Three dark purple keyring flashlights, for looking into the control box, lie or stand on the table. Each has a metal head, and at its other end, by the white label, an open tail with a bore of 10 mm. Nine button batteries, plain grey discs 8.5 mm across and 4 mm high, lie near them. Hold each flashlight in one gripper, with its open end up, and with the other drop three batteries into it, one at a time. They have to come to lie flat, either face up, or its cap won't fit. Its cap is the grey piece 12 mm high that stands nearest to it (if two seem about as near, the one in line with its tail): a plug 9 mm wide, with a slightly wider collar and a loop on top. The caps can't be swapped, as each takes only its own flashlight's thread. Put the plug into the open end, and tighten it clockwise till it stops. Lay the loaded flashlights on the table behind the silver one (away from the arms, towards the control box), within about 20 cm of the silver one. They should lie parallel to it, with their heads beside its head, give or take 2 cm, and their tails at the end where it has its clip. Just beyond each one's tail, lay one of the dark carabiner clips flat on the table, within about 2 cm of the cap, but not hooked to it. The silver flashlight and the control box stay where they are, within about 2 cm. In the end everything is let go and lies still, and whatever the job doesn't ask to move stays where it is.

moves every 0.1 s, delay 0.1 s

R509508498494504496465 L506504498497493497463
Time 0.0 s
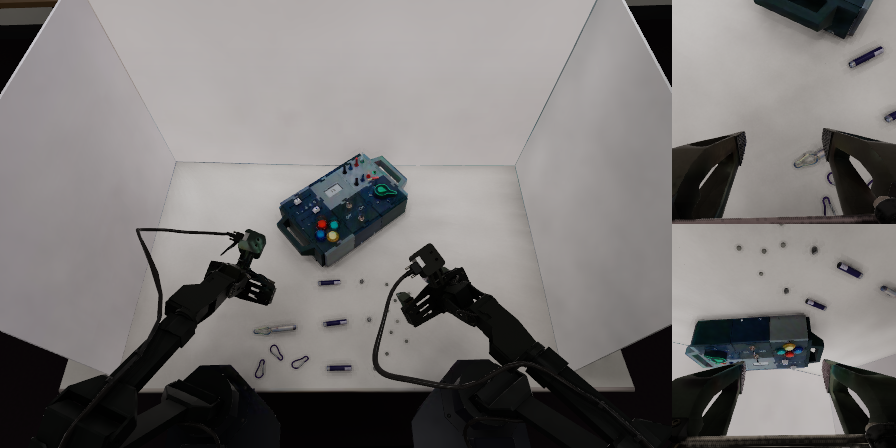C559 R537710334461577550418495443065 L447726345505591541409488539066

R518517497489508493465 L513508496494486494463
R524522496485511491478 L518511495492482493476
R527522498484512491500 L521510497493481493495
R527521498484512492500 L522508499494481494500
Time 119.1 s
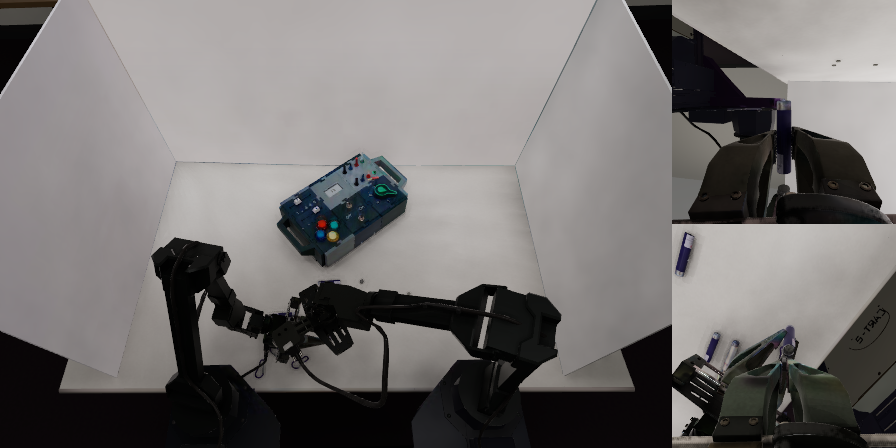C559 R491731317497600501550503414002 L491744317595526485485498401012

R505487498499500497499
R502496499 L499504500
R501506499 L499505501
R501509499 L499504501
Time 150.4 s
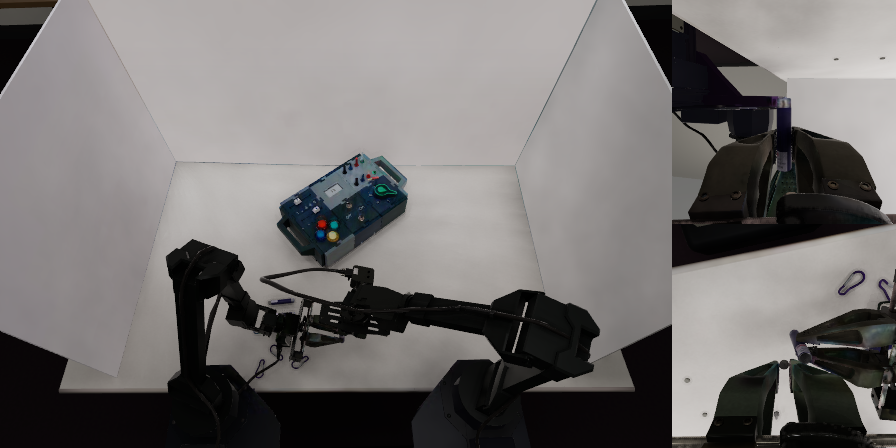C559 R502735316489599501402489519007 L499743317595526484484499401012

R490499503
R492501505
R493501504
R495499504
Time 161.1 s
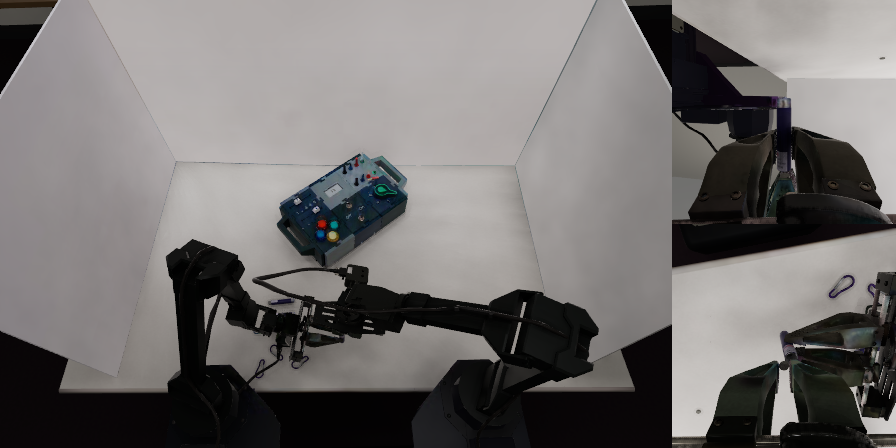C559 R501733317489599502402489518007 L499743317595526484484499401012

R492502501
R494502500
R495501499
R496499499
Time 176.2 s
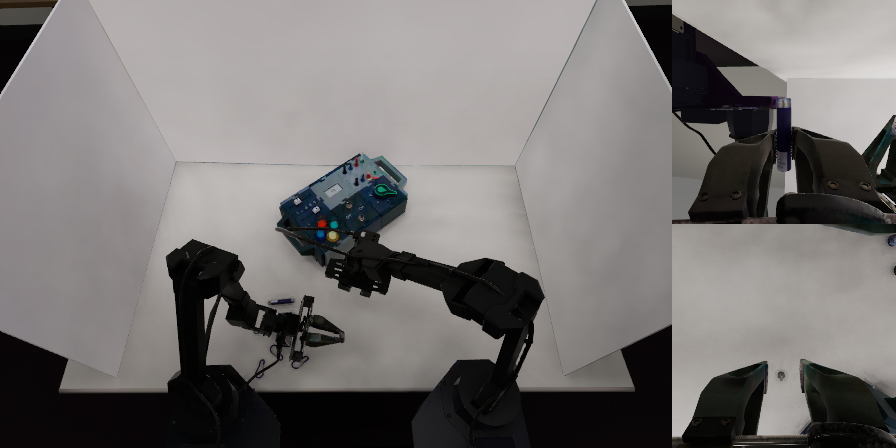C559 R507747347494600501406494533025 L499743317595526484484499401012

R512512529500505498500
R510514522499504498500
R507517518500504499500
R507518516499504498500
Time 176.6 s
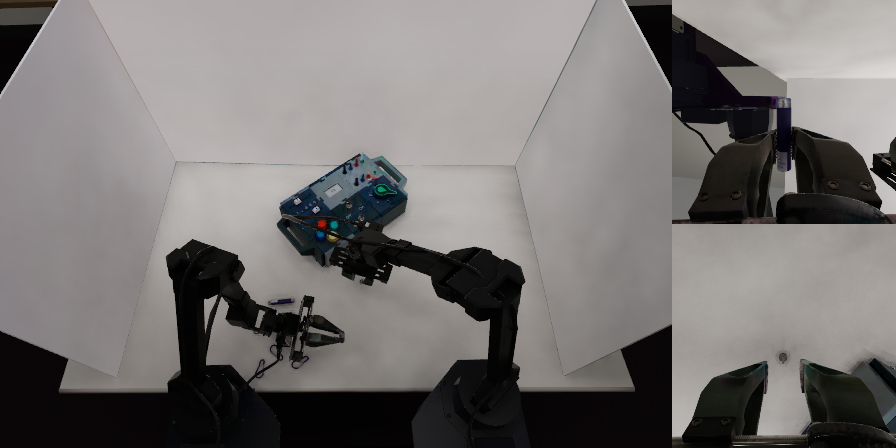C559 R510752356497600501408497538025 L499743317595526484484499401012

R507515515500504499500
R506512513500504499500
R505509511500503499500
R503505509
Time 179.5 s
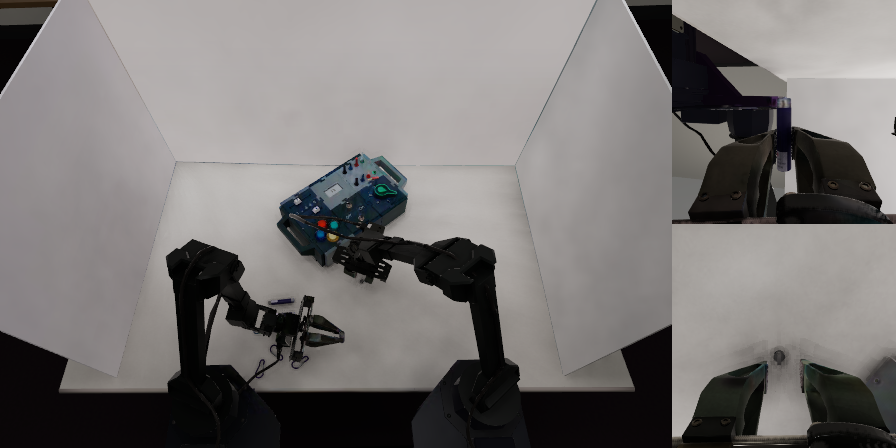C559 R512765363498600501409498542025 L499743317595526484484499401012

R501505497
R502505496
R502505497
R502505496
R502504497
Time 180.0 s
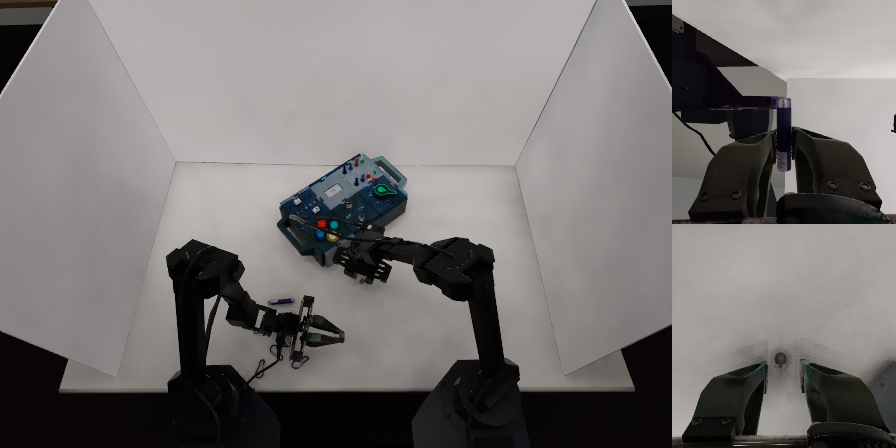C559 R512766363499600501409498542025 L499743317595526484484499401012

R501503498
hold
hold
hold
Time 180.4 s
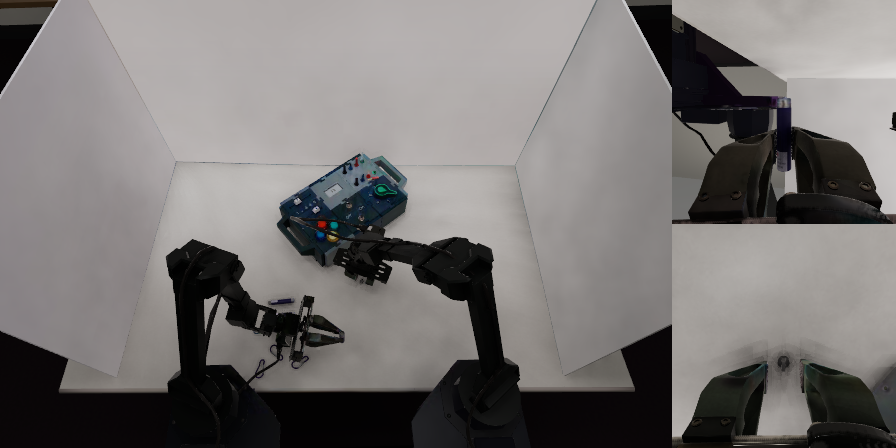C559 R512767362499600500409499542025 L499743317595526484484499401012

hold
R500499501500500500475
R500500500500500500475
R499499500500500500487
hold
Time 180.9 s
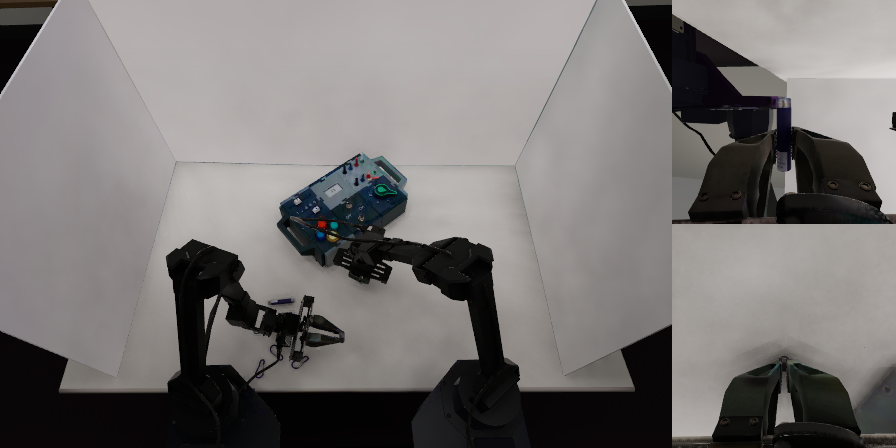C559 R512767362499600500409499542002 L499743317595526484484499401012

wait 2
R497485491500495500499
R493468482501490500499
R487459470501483501499
R483458463501479501499
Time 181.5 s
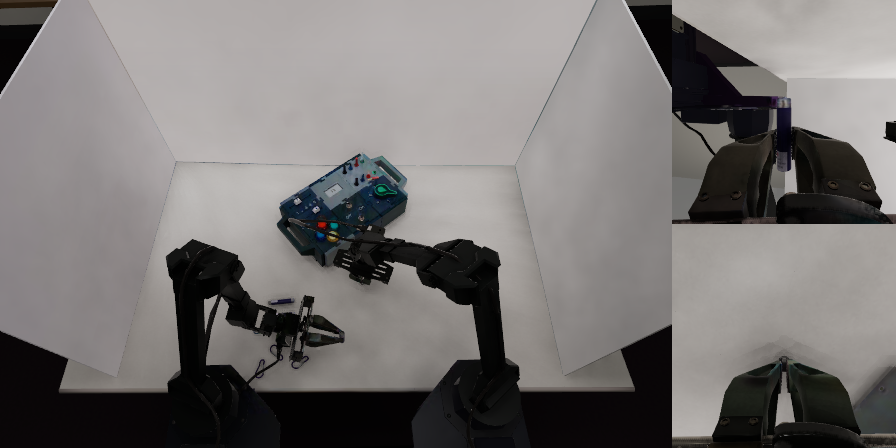C559 R512761359500600500407500537002 L499743317595526484484499401012

R483462458501477501499
R484464458501477501499
R484464458501477501499
R484464458500478500499
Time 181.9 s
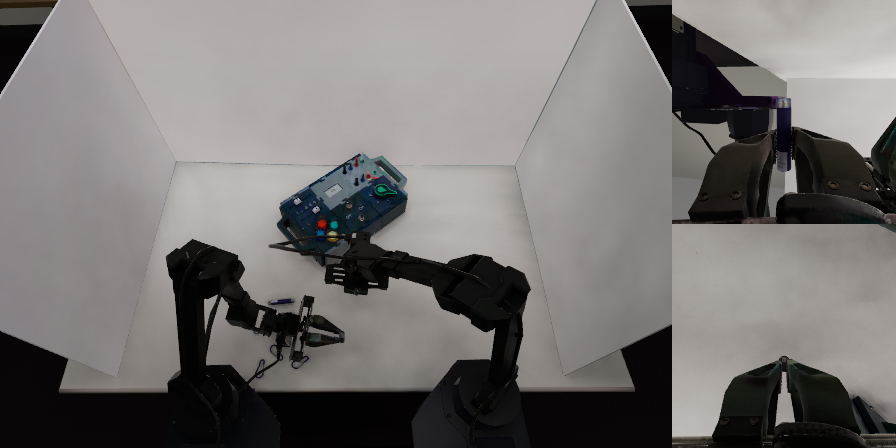C559 R508749345499600500401499512002 L499743317595526484484499401012

R484464457500478500499
R485465458500478500499
R485465457501477500499
R486465458500477500499
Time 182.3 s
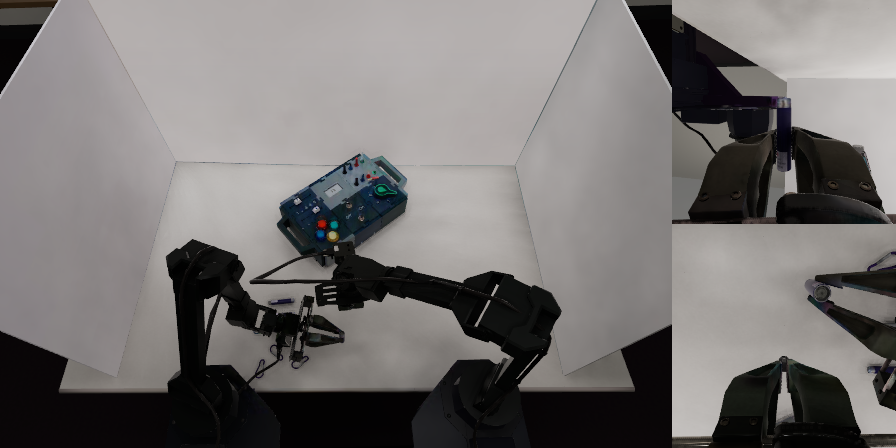C559 R503736331499600500401499487002 L499743317595526484484499401012

R491477472501461500499
R494488487501445501499
R496495497501437501499
R498498499501436500499
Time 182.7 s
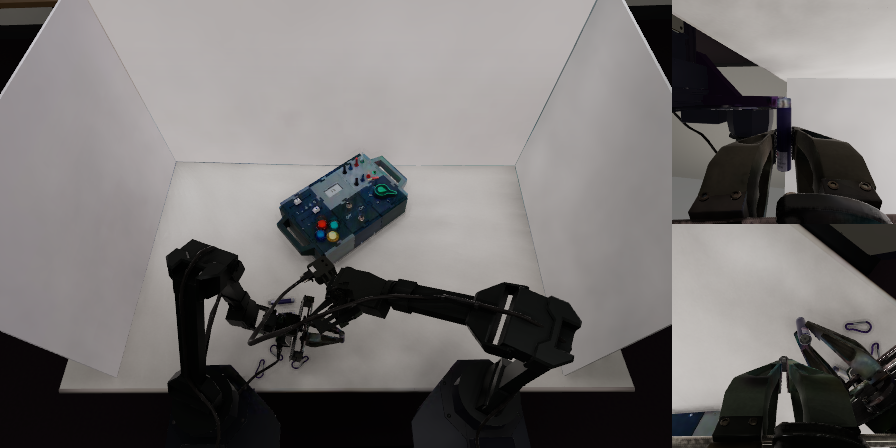C559 R501730323500600500422500438002 L499743317595526484484499401012

R498498499501436500499
R498498499501436500499
R498498499501435500499
R499499499501435500499
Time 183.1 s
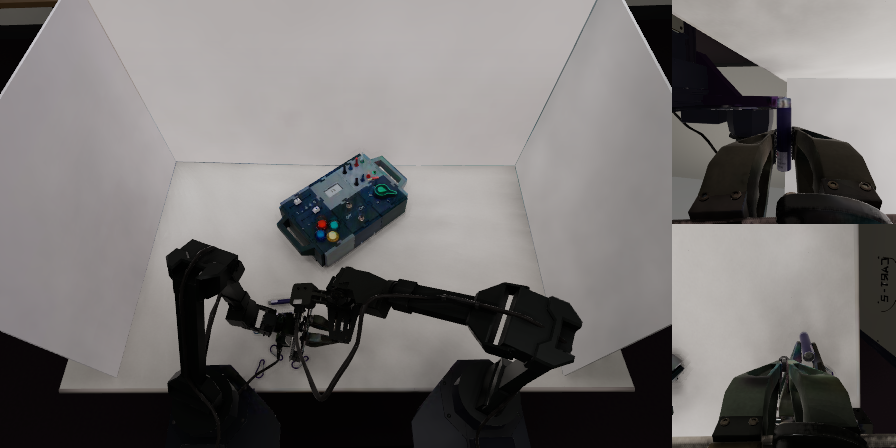C559 R502730323500600500493500400002 L499743317595526484484499401012

R496495492500455501499
R495492486500476501499
R493490482500487501499
R493491482499489500499
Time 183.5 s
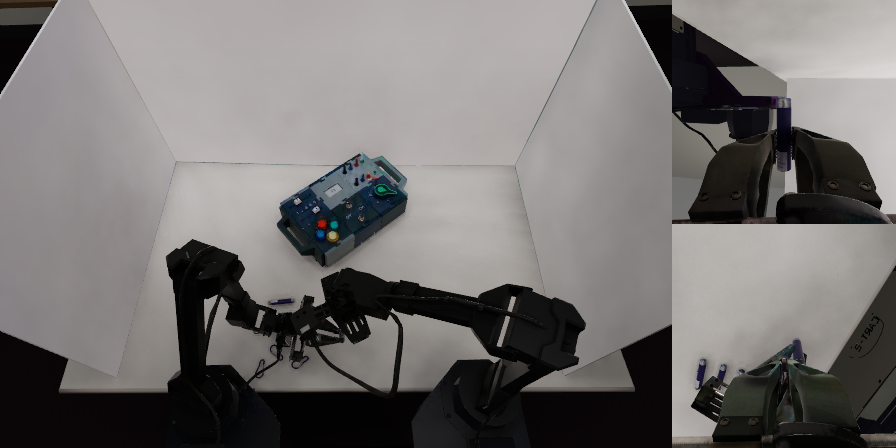C559 R502728321500600501542501409002 L499743317595526484484499401012

R494493486499492500499
R495497492500495501499
R494501496500497502499
R495505498
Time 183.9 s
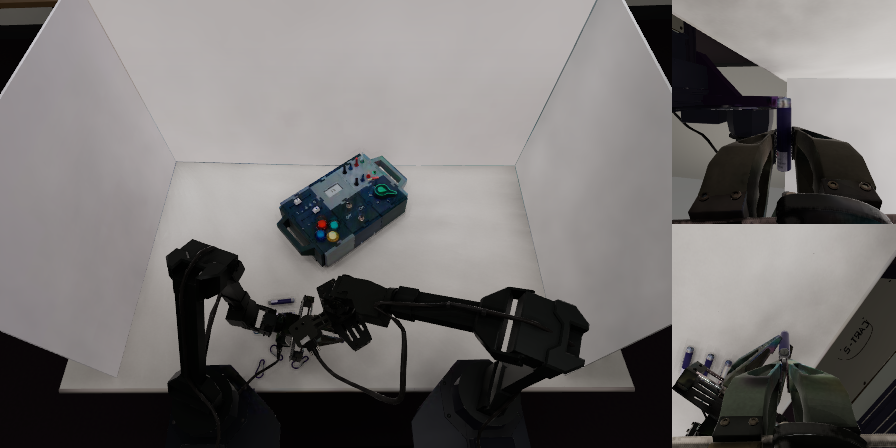C559 R501727318501600500548500412002 L499743317595526484484499401012

R497507497
R499510497
R499508496
R499506496
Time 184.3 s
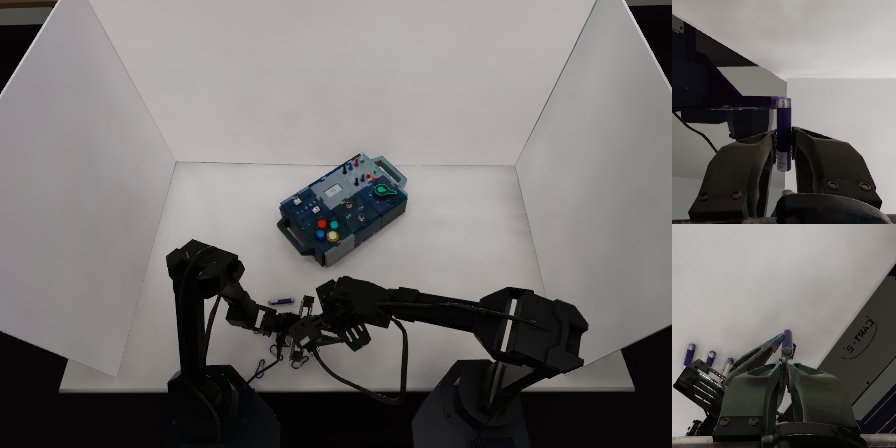C559 R500728318499600501548501413002 L499743317595526484484499401012

R499504497
R499503497
R499503497
R499504497
R499503497
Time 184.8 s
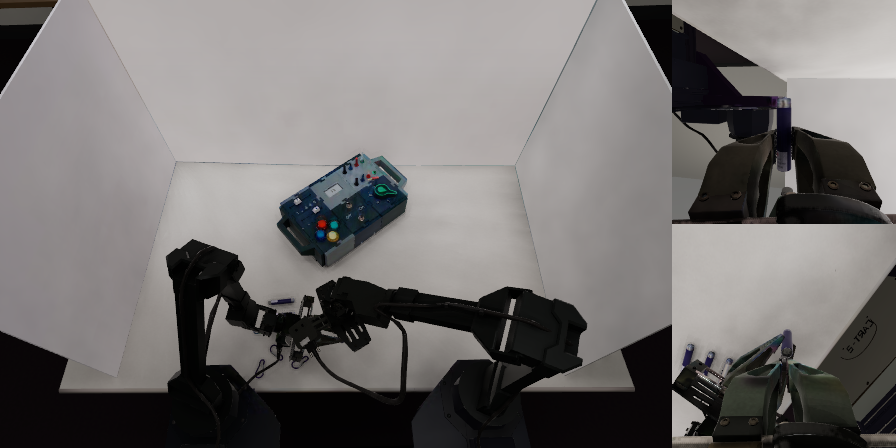C559 R500729318499600501549501413002 L499743317595526484484499401012

R499501498
hold
hold
hold
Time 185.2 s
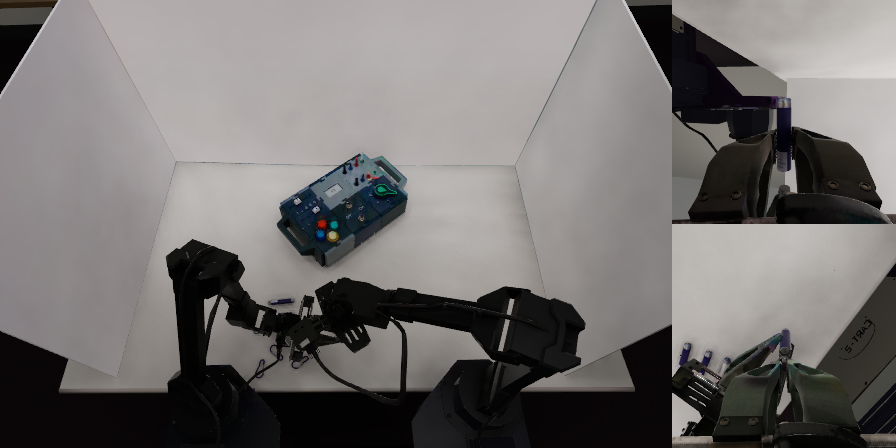C559 R500729317499600500549500413002 L499743317595526484484499401012

R501505499
R504509498
R503508497
R502508499
R499507500
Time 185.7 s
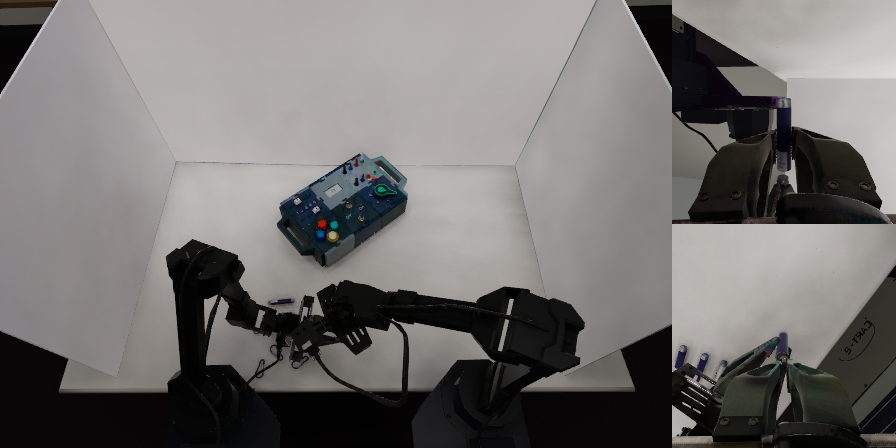C559 R501731317499600500550501413002 L499743317595526484484499401012

R499509501
R499509501
R499508501
R499506500
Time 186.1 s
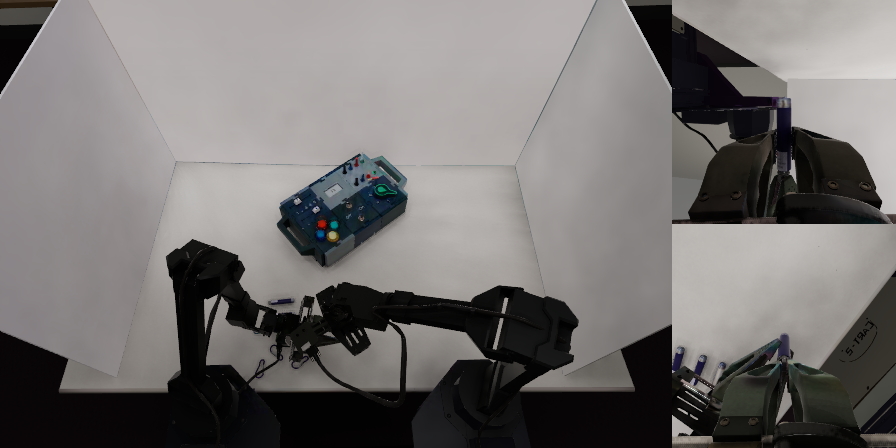C559 R500734317499600500550500413002 L499744317595527484484499401012

R499504500
R500502501 L501498500
R500502501 L501498500
R500502501
R499502500 L500498499
R500503500
R500503500
R499502500
R500503500
R500503501
R500503501
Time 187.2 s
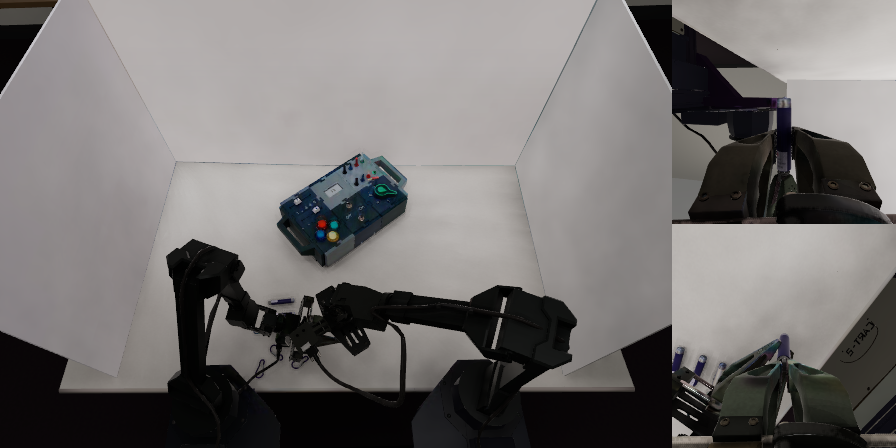C559 R500734317499600500550500413002 L499744317595526485484499401012

R500503500
R500503501
R500503500
R501503500
R500501500500523500499
R501501500499546500498
R500500500500500500499
R500500500500500500498
R500500500500504500498 L500502500
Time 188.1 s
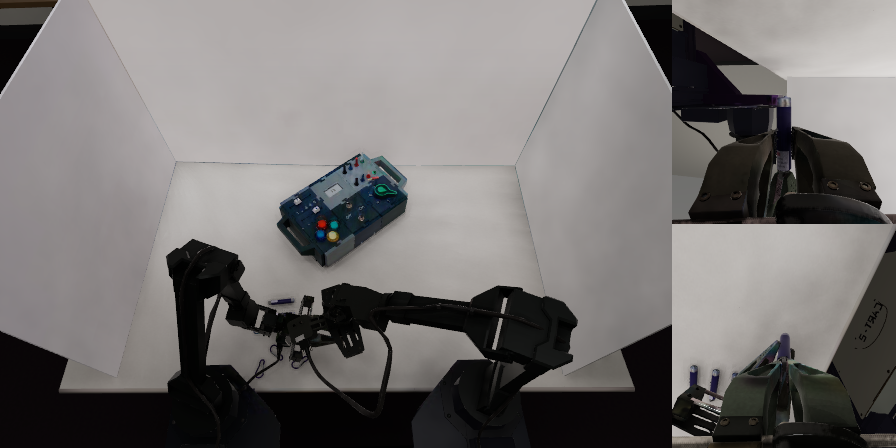C559 R500734317499600501532501405002 L499743317596525484484499401011

R500500500500509500499 L500502500
L499503500
L500503500
R501502500 L500502500
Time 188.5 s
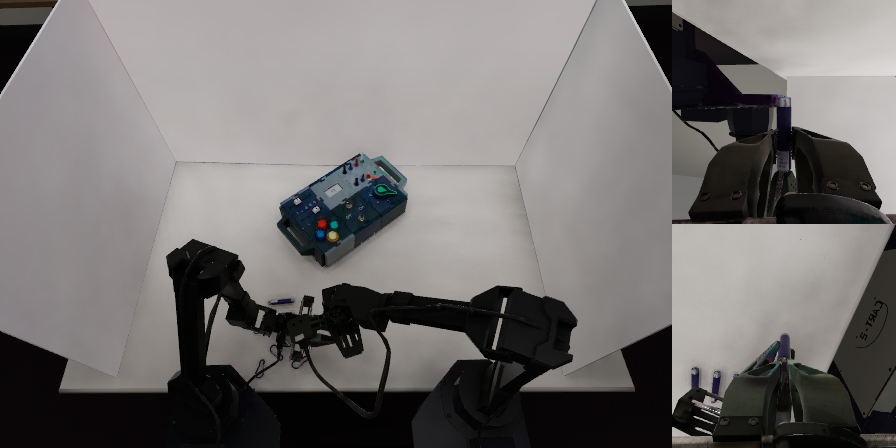C559 R500734317499600500528501404002 L499743317596525484484499401011

R500502500
hold
hold
R500506501500524501499
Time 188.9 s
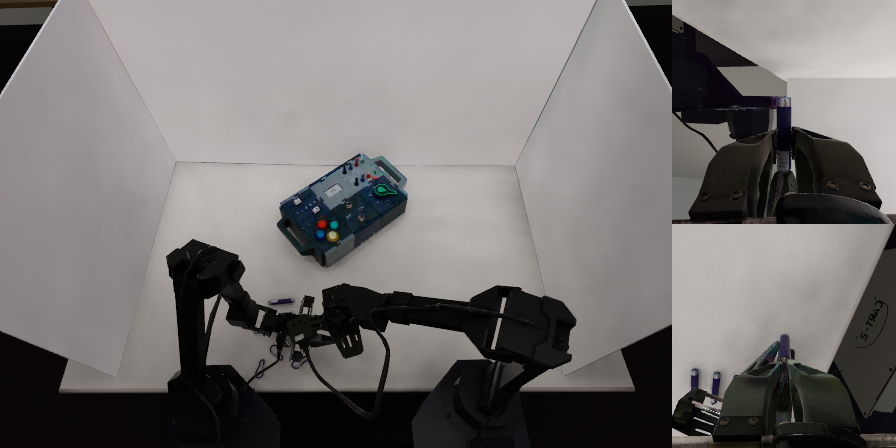C559 R500735317500600500527501404002 L499743317595526484484499401011

R501508501499548500499
R500507501499561501499
R501506501499563500499 L500498500
R501504500499563500499 L500497500
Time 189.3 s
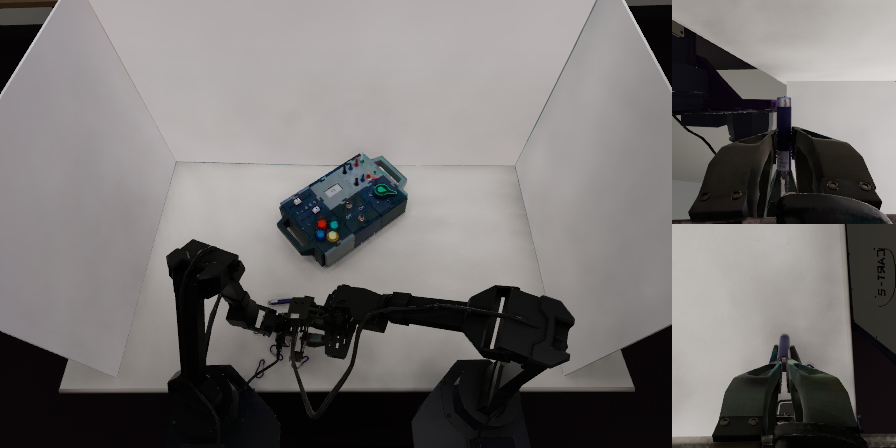C559 R500736316499600501469500405002 L499744318595528485484499401011

R501503500499563500499 L501497500
R501502500498563500499 L500498500
R500500500500500500499 L500498500
R500500500500500500499
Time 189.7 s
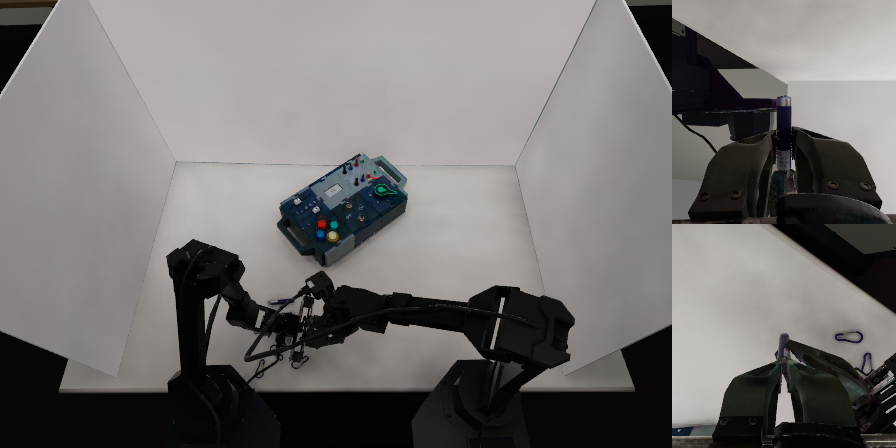C559 R499735316498600501415499447002 L499744317595527484484499401012

R500500500500504500498
R500500500500509500499
R501500501
R501499500
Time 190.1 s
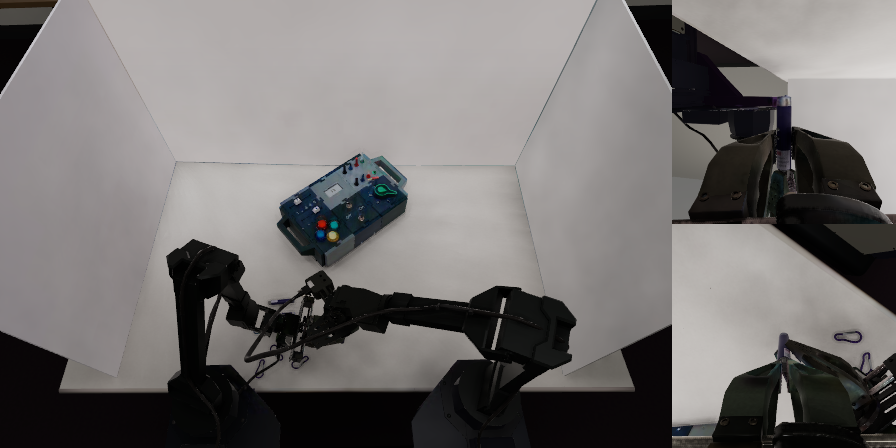C559 R499735316498600501415499448002 L499743317595526484484499401011

R501498500
hold
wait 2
R500499501500500500520
R501500500500500500520
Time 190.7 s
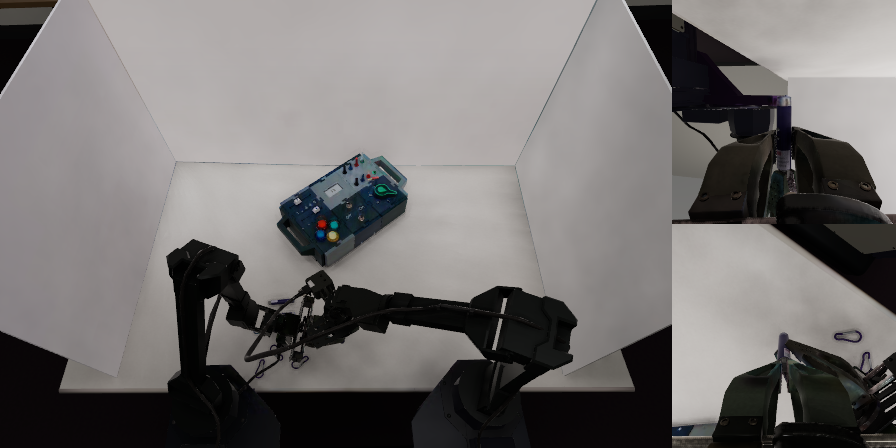C559 R499735316498600501414498448004 L499743317595525484484499401011

R501500500500500499515
L499502500
hold
R499499502
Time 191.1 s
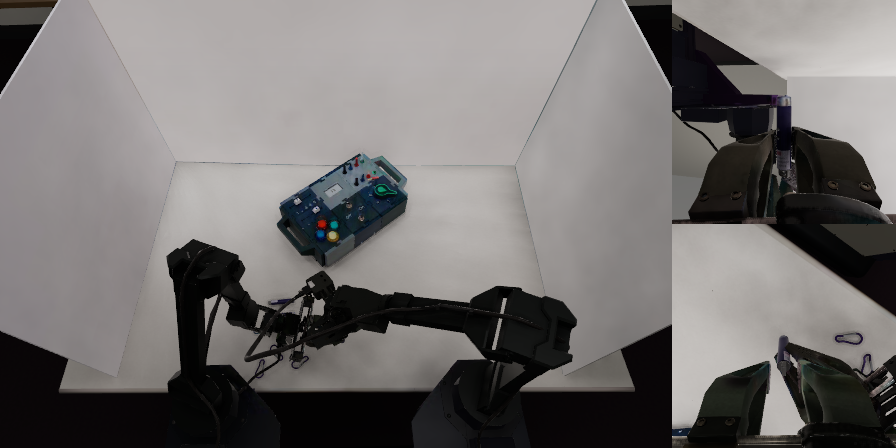C559 R500735316499600500414499448021 L499743317595525484484499401011

hold
R505485500500501500509
R510471501500503501509
R511463502501504501505
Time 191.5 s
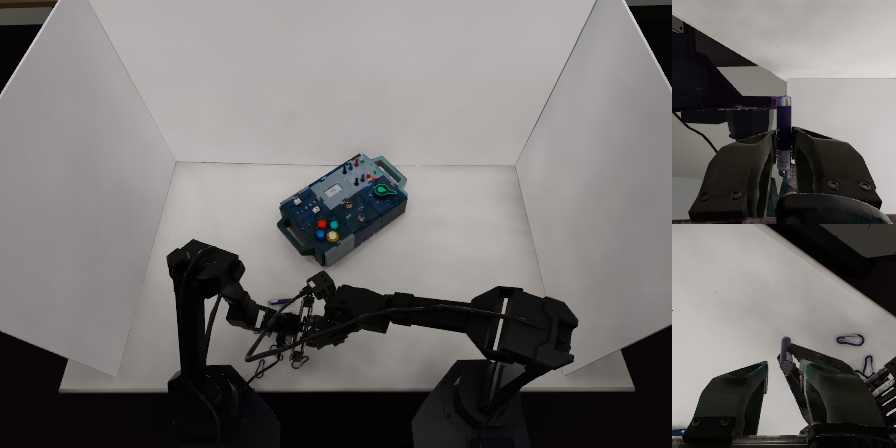C559 R501733315500600500414500448027 L499743317595526484484499401011

R521469505501505502500
R532478508500507501500
R537485509500507500500
R539496509500507500500 L498495503503502500490
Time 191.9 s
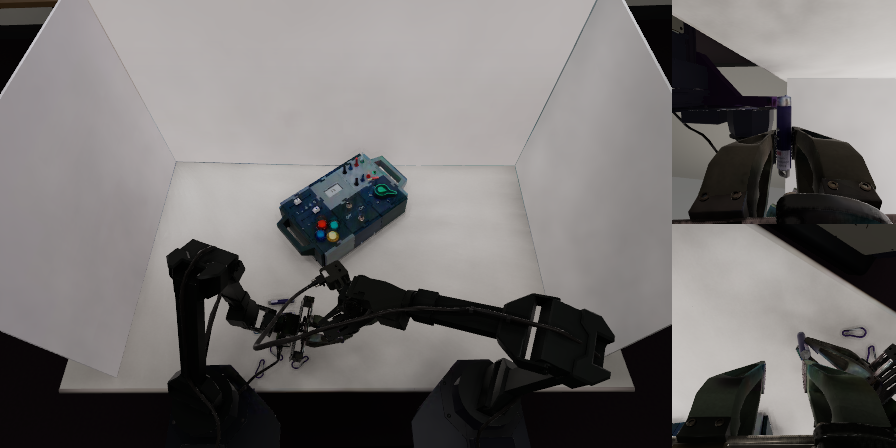C559 R508723317499600501411499454029 L499743317595526484484499401011

R541504509500506500500 L496490505507504501490
R542508510500506500500 L494487508509505501490
R542509510500506500500 L494492508511507501490
R542510510499506499500 L494498510512508501490
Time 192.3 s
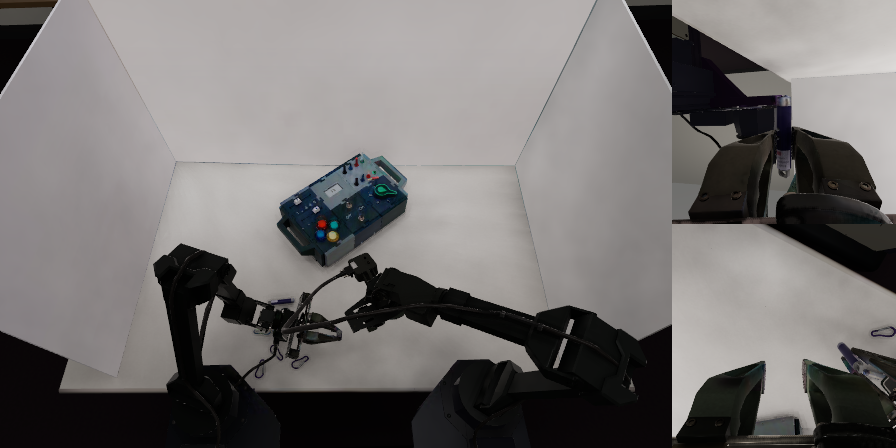C559 R521724320499600501408499460029 L497741318594529482479506402011

R542510510499507499500 L494501510513509501490
R543511509499507499500 L494502511514509500490
R542511509500507500500 L494503512515509500490
R541511509500506500500 L494504512514509500490
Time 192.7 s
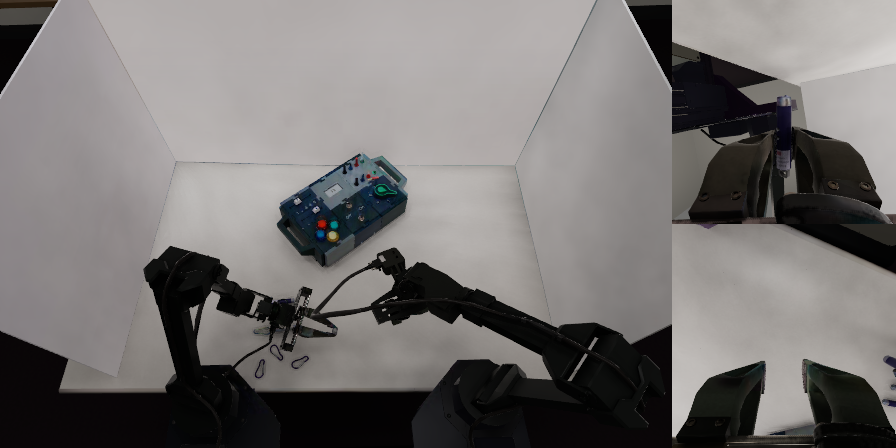C559 R535727324499600501406500467029 L495741320591533476469519407011

R542511509499507500500 L494504512514509500490
R542512508499507499500 L493504512514509500490
R542511508499507499500 L493504512514509500490
R542511507499507499500 L493504513514509500490
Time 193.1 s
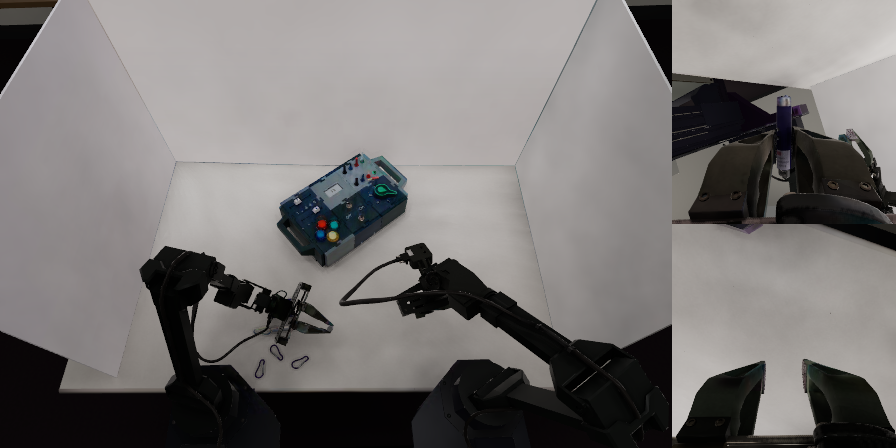C559 R549730328500600501404500473029 L492743322588538472459532415011

R542511507499507500500 L494504513514509501490
R542511508499507500500 L494504513514509500490
R528509503499505500500 L492504515517511500490
R513506500 L491505516519513500490
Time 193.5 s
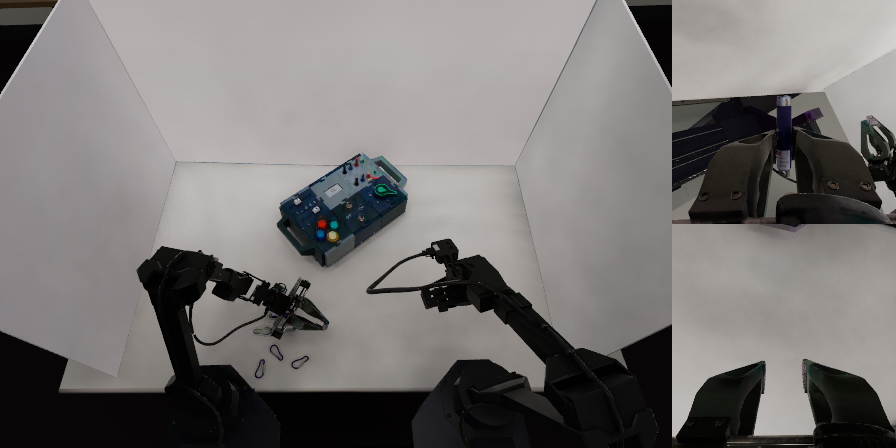C559 R562732331500600501402500480029 L489745325584543468449544426011

R502504498 L490506518520514500490
R501504498 L490505518521514500490
R501503498 L490506518520514500490
R501503498 L490505518520515500490
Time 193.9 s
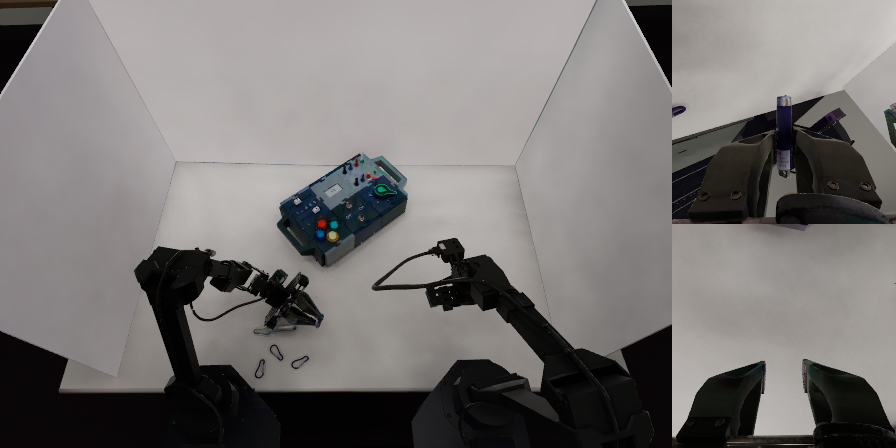C559 R564733332500600501402500482029 L485747328578552464438557447011

R501503498 L490505519520515500490
R501502499 L490505520521515500490
L490504519520515499490
L490504519520515500490
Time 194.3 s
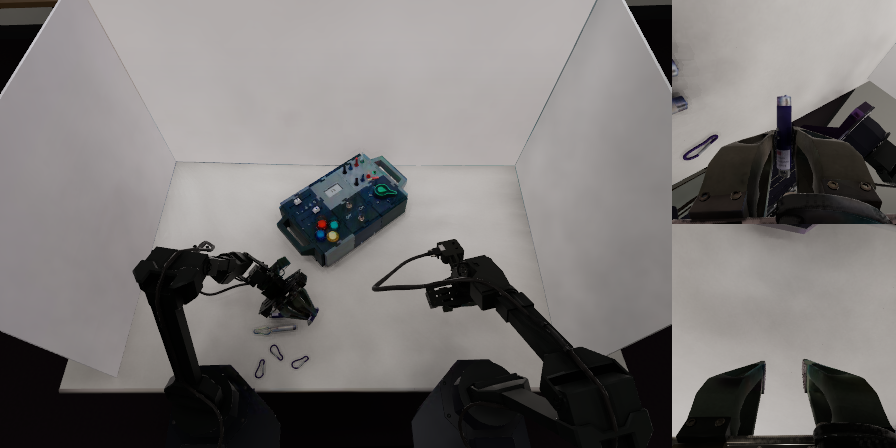C559 R564734331500600500402500481029 L481750332571560463430566473011

L490504519520516500490
L491504520520516500490
L491504520520516500490
L491504520520516500490
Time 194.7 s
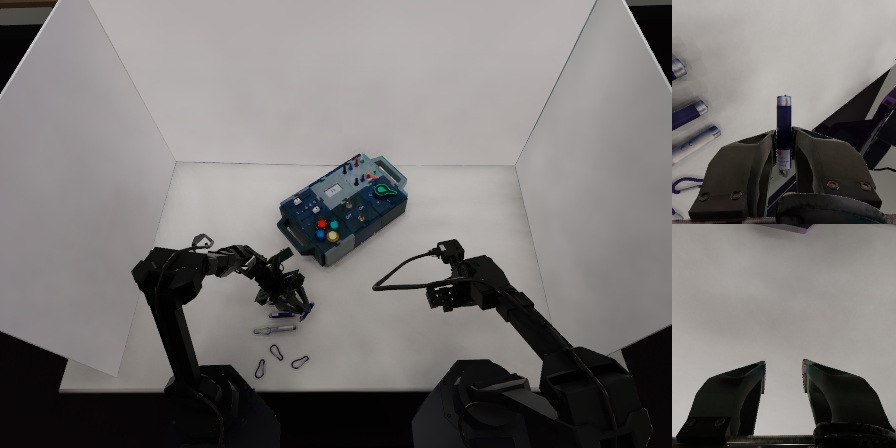C559 R564734331500600500402500482029 L476752336563568463427568501011

L490503521519516500490
L490503522519516500490
L490503521519517500490
L491503521519517500490
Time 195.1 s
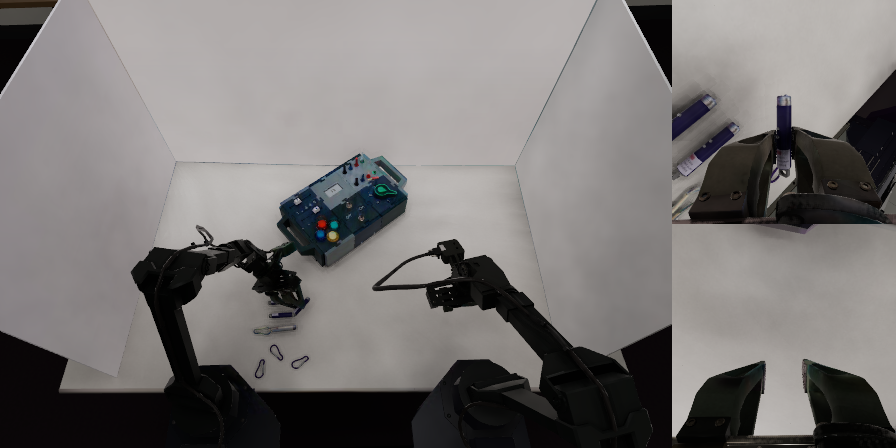C559 R564734331500600500402500482029 L472755340555576465429565529011

L491503521519517500490
L491502522519517500490
L491502522519517501490
L491502522519517501490
